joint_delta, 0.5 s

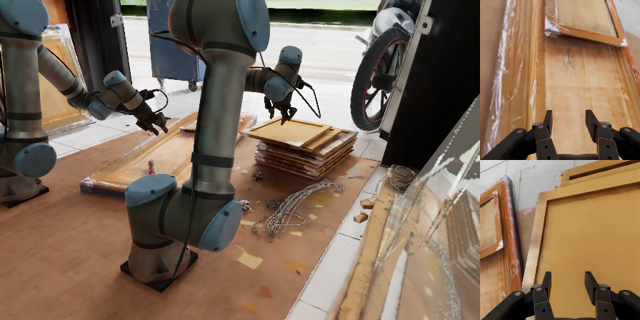R joints -84 -111 -97 -35 105 15, 708 -324 200, 42 29 -86, -2 -94 -33, 50. L joints -89 -101 -133 -4 79 -20, 540 164 109, 55 -19 -81, 19 -92 34, 49. Camera -442 -845 575, 78 47 -41, 52 -85 0

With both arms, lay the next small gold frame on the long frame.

R369477548459537433501 L500500500500500500501
